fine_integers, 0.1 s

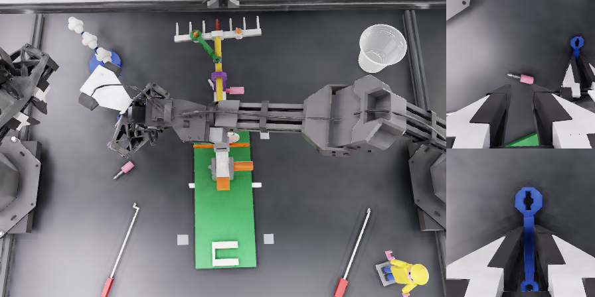R 137 189 16, 25 43 -87, 87 -50 0, 7. L 81 295 205, 0 0 -100, 87 -50 0, 16. Camera -156 -7 800, 29 1 -96, -1 -100 -1
13745,18856,1627,-24309,-14107,-6541,707,8112,29517,20491,27159,15757,-10,1576

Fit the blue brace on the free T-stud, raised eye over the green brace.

13841,18742,2634,-24403,-14145,-6480,0,8129,29506,20463,27159,15761,18,1710
